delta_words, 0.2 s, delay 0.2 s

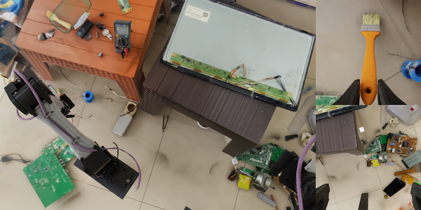R 348 745 29, 25 89 37, 82 1 -57, 90. L -418 1235 320, -26 90 35, 76 -4 65, 19. Camera 1021, 0 97 25, 100 0 0

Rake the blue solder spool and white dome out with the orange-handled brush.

R right 0 L right 16 down 64 near 33 tipaway 1 ccw 3 tipleft 4 close 5
